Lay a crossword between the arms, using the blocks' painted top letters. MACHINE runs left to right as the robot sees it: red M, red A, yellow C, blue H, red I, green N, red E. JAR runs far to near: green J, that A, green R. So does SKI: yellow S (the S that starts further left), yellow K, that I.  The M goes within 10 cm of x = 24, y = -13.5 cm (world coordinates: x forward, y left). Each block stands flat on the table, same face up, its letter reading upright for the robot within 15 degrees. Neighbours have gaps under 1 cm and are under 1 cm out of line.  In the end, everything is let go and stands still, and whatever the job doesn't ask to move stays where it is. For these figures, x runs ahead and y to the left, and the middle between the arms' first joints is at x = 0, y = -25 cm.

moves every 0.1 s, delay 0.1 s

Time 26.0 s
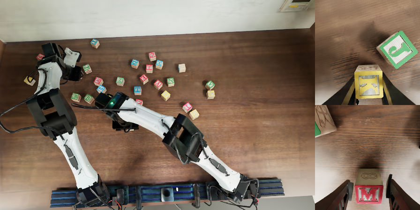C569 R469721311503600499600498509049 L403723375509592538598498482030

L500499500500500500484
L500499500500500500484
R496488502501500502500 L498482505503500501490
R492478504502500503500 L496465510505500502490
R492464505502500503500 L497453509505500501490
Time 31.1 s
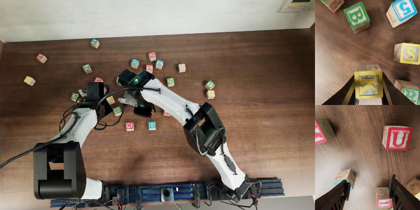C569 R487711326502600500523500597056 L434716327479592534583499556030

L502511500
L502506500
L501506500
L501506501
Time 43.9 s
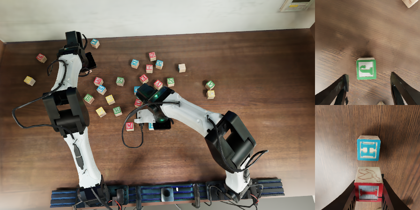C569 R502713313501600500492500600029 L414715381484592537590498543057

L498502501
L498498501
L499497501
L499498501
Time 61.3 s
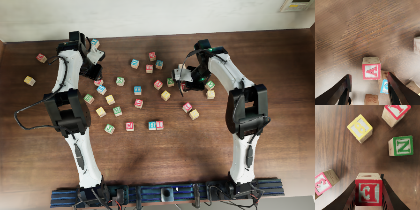C569 R527712353460592495491502600029 L427713367506599514594500465049

R500503504 L503516494497498499500
R500502504 L502514494497498499500
R499501504 L502512494497499499500
R499500504 L502511495497499499500
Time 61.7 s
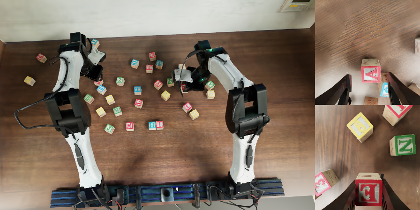C569 R528713353460592495491502600029 L428714367506599514594499465049

R499500503 L501511495497499499500
R499500503 L501510495
R499500502 L501508495
R500499502 L501505497
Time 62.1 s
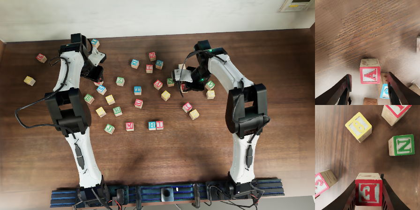C569 R527713354460592496491501600029 L428716366506599512594498465049

L501502499
hold
R500504500 L501504500
R500509500 L501507500
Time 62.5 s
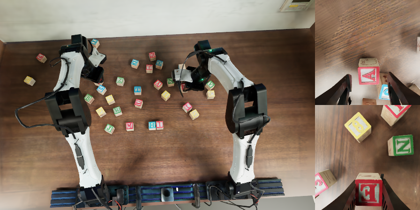C569 R527713354460592496491500600029 L428717366507599512594498466049

R501512498 L501509499
R501512498 L501509499
R501512498 L501508500
R500510498 L501506500
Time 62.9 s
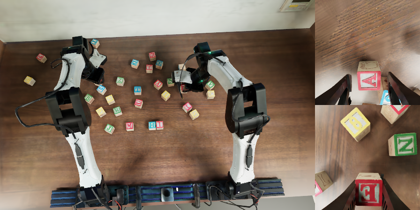C569 R527717354460592497491499600029 L428720366507599512594498466049

R500510499 L501506500
R500510500 L501506501
R500510499 L501506501
R500508499 L501505501
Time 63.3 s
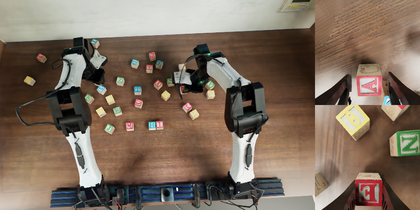C569 R527720355460592497491499600029 L428722366507599511594498466049

R500505499 L501502501
R500503499 L500500500
hold
hold
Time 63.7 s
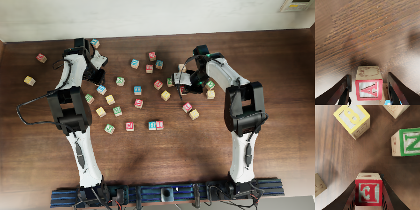C569 R527721354460592497491500600029 L428722366507599511594497466049

hold
hold
R500501499500500500521 L500499501500500501464
R500501500500500500521 L500500500500500501464
R500500500500500500514 L500499501501500501484
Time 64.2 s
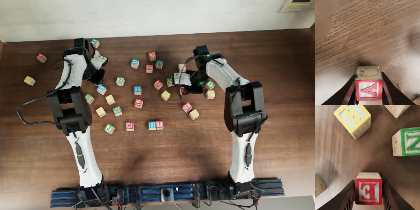C569 R527721354460592497491500600048 L428722366507599511594497466030

L500499500500500501484
L500500500500500501484
hold
R499485504502501500500 L499485506503500501490
R498471508503501501500 L498470511506499501490
R498457509504501501500 L498455512506499501490
R497444512506501501500 L497442512506500501490
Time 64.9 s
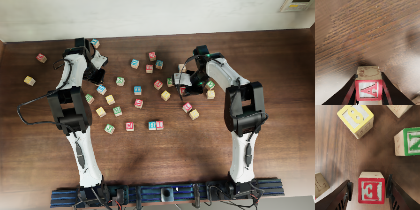C569 R527720354460592495491502600049 L429721366507599510594497466030

R497449513507500501500 L503443506507504501490
R497455514509500501500 L510453497507508501490
R497461513509500500500 L519462485505513501490
R497463510508500499500 L525464477504516501490
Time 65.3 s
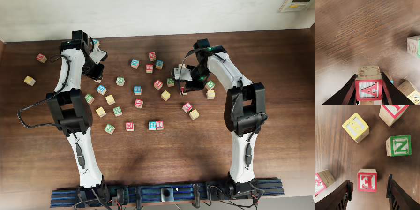C569 R527713355460592495491502600049 L431711365507599511593498463030

R497463511509499499500 L526468476505517501490
R499464512509499499500 L526472475505517501490
R499466512509499498500 L525476473505517501490
R498466512509499498500 L525477473505518500490
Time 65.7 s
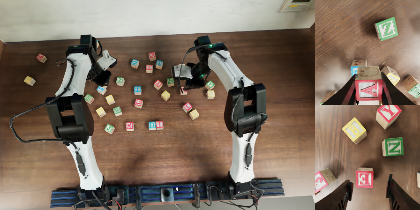C569 R527709357460592496491500600049 L442707354508599509585498447030

R498469512509499497506 L525478474505518500490
R497470511508498497506 L526478474505517500490
R496473511508498497500 L527480474504517499490
R494476512507498497500 L527481474504517499490
